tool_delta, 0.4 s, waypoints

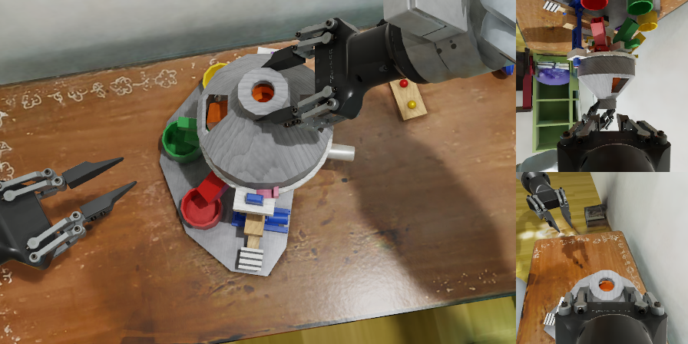R -6 609 224, -70 71 1, 1 -1 100, 51. L -151 599 138, 85 14 50, -51 0 86, 27. Camera 864, -2 97 23, 100 2 0

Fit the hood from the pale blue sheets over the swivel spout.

R499498499493500508459 L500500500500500500501
